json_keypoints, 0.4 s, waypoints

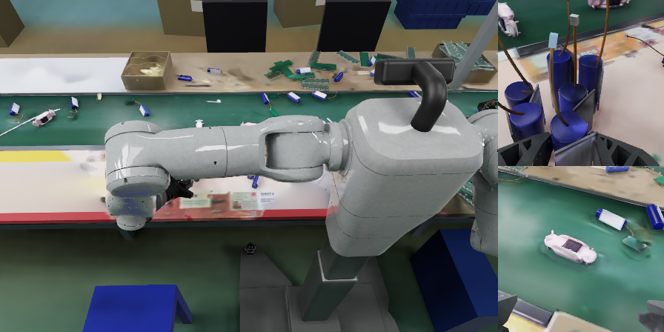R 365 -416 148, 77 28 -57, 36 -93 2, 79. L 211 485 60, 76 -40 -52, -45 -89 2, 21. Camera -407 294 886, 63 -1 -78, -1 -100 0
{"right": {"points": [272.9, -450.1, 216.5, 347.6, -370.0, 146.9, 383.2, -462.2, 149.2]}, "left": {"points": [120.4, 533.2, 122.2, 202.0, 467.0, 60.7, 220.7, 503.7, 59.8]}}

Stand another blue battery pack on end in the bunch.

{"left": {"points": [125.4, 530.2, 112.5, 212.0, 473.9, 50.7, 221.0, 491.7, 50.3]}}
